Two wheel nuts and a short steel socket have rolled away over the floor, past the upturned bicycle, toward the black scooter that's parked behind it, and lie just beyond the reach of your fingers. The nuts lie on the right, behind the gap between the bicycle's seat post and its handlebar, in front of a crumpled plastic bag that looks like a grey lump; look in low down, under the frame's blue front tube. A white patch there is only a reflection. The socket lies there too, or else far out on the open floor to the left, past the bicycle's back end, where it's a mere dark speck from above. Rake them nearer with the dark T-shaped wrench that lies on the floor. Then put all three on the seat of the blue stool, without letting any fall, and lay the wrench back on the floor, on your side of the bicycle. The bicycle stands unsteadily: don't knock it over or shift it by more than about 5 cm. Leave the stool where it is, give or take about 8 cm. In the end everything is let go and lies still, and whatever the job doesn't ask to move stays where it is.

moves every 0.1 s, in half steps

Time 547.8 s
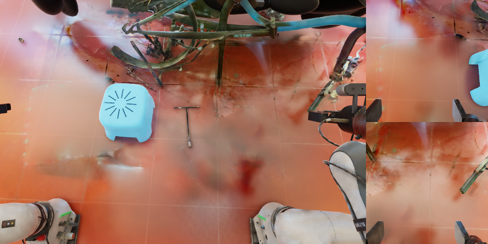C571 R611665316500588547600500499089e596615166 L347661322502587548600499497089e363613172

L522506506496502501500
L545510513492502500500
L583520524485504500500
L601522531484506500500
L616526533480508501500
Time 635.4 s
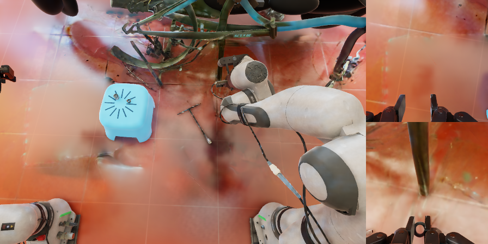C571 R545725377492591540598501519016e579597265 L334678356498598521599499512036e355587226

R392450477499486498490
R391448473499486498490
R394444474500484500490
R400442475500484500490
R399442471500486500490
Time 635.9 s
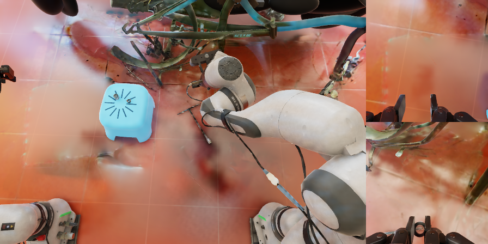C571 R516711370486591539594501533016e576595258 L334678356498598521599499512036e355587226

R397442469500486500490
R396446468499484498490
R397452469499484498490
R390458467502484499490
R390466467502486499490
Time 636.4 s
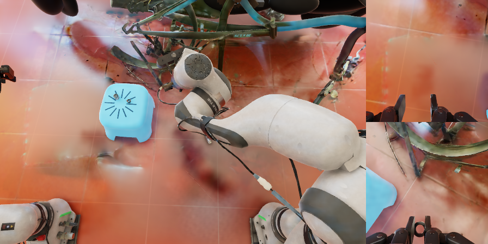C571 R490698362480591537589501546016e573594255 L334678356498598521599499512036e355587226

R389478465500486500490
R387480466499486498490
R385488464499484498490
R384494462499484498490
R384504462500486500490
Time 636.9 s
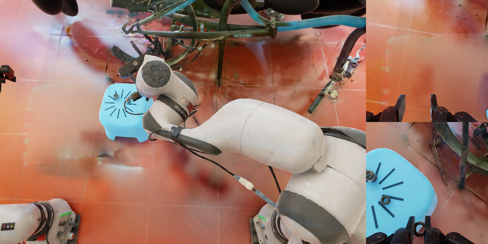C571 R457694350474591533580501560016e562600258 L334678356498598521599499512036e355587226

R386510462500486500490
R393518462502488499490
R400520465501488498490
R422532473501492498490
R440542483499494498490
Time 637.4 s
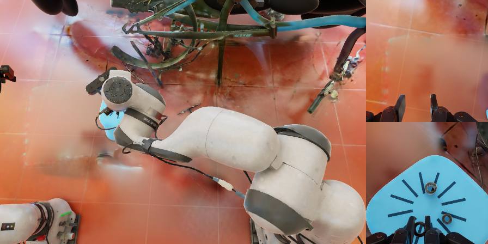C571 R432701340471591530572500569016e550610261 L334678356498598521599499512036e355587226

R470550498
R482546503
R495534505
R497522505
R499512504
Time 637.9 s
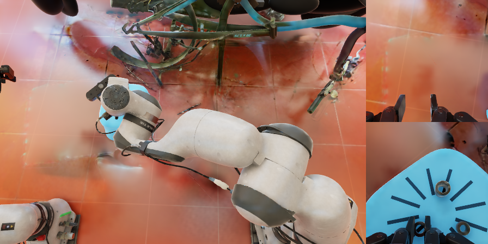C571 R428710340471591530572500570016e545615264 L334678356498598521599499512036e355587226

R499508504
R499504502500500500516
R501504502500500500516
R501504502500500500516
R501502502500500500509
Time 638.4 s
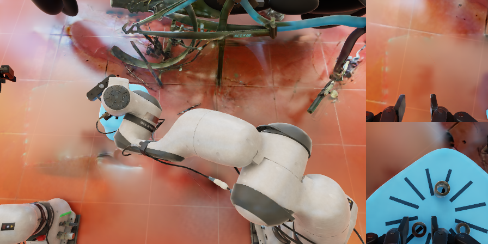C571 R428711340471591530572500570033e545615264 L334678356498598521599499512036e355587226

hold
hold
R503476497
R507450494
R530420471
R553412449
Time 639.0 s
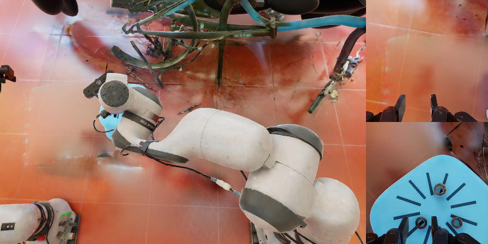C571 R431700337470591530571500570033e549610261 L334678356498598521599499512036e355587226

R562430438
R559448443
R541472460
R530478471
R515488488
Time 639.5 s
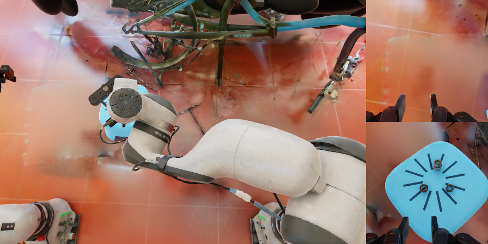C571 R442689326471591530571500570033e561598251 L334678356498598521599499512036e355587226

R507496496
hold
hold
hold
hold
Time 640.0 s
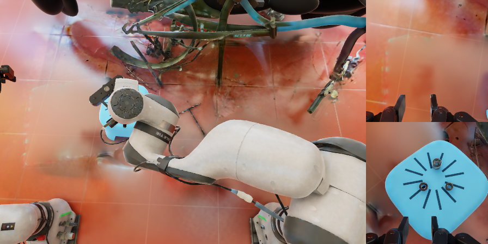C571 R442688326471591530572500570033e562598251 L334678356498598521599499512036e355587226

hold
hold
hold
hold
hold
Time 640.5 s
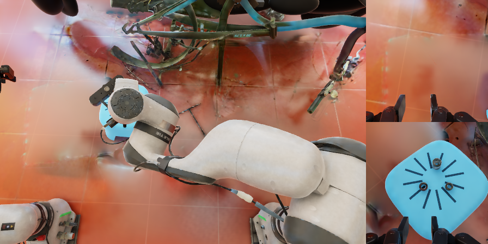C571 R442688326471591530572500570033e562598251 L334678356498598521599499512036e355587226

hold
hold
hold
hold
hold
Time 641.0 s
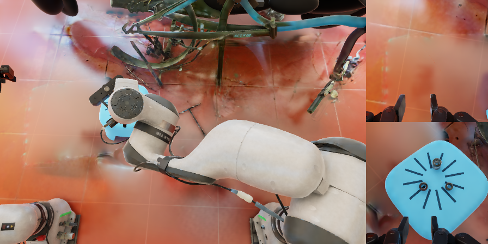C571 R442688326471591530572500570033e562598251 L334678356498598521599499512036e355587226

done
